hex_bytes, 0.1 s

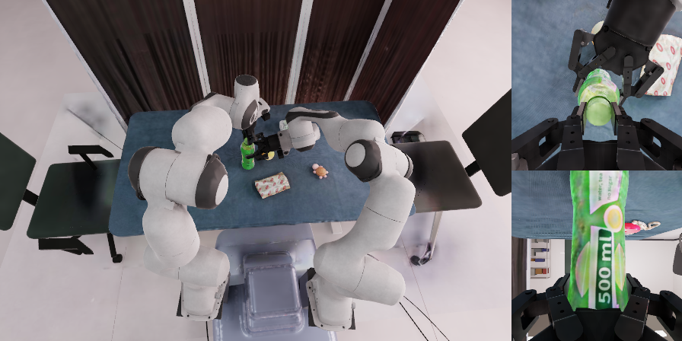R -39 1032 695, -96 24 -16, 16 0 -99, 59. L -34 947 696, -1 100 0, 54 0 -84, 28. Camera 1162, 0 87 49, 100 0 0

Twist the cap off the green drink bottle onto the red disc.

800800800800800800C528048027FE8057FB5CFFFF
